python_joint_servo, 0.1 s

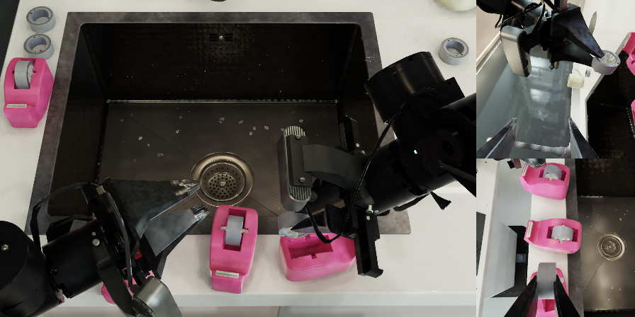R joints 24 81 69 -57 -33 -58, 241 -87 116, 1 63 -78, 100 -2 0, 18. L joints -36 66 19 51 26 82, 236 36 171, 46 -89 6, -8 -11 -99, 49. Camera -22 -2 686, 51 -2 -86, -3 -100 1
right.servo_j([0.415, 1.414, 1.204, -0.996, -0.573, -1.010])
right.gripper.move(0.018)
left.servo_j([-0.627, 1.150, 0.327, 0.894, 0.458, 1.432])
left.gripper.move(0.049)

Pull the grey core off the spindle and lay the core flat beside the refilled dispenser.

right.servo_j([0.503, 1.250, 1.046, -0.612, -0.567, -0.549])
right.gripper.move(0.004)
left.gripper.move(0.050)
